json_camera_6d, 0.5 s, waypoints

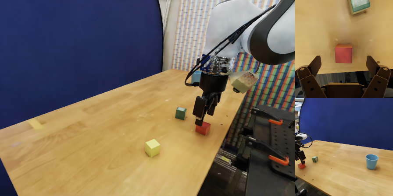R 194 75 510, -2 91 42, 68 -29 67, 88. Camera 327, 3 -91 -42
{"arm": {"position": [0.194, 0.075, 0.510], "rotation": [-0.732, -0.303, 0.611, 0.681, -0.294, 0.670], "gripper": 0.088}}

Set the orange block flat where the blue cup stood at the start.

{"arm": {"position": [0.193, 0.100, 0.520], "rotation": [-0.732, -0.304, 0.610, 0.681, -0.294, 0.671], "gripper": 0.088}}
